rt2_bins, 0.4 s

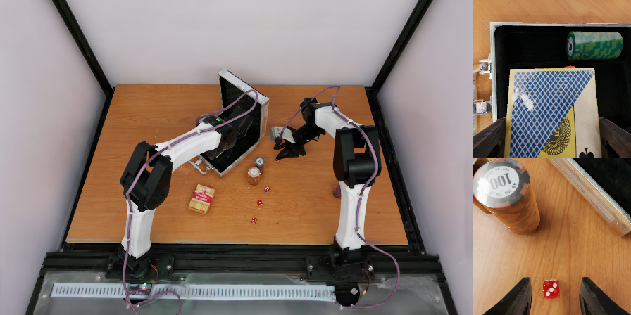R 392 -141 52, -10 63 -77, 99 13 -2, 35. L 404 85 101, 52 25 -82, 64 -74 18, 65. Camera -178 1 952, 52 1 -85, 0 -100 -1

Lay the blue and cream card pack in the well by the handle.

0 128 128 128 128 128 128 153 132 128 126 128 128 132 99
